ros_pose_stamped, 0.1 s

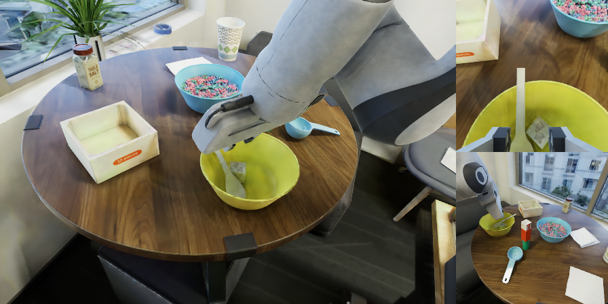R 556 185 102, 37 -7 -93, -35 -93 -7, 32. Camera 404 527 410, 33 -66 -67, -85 -51 9
pose: {position: {x: 0.5559, y: 0.1853, z: 0.1015}, orientation: {x: 0.964, y: -0.182, z: 0.194, w: 0.001}}
gripper: {position: 0.0315}

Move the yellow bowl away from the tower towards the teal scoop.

pose: {position: {x: 0.5432, y: 0.1603, z: 0.1079}, orientation: {x: 0.974, y: -0.162, z: 0.150, w: -0.049}}
gripper: {position: 0.0314}
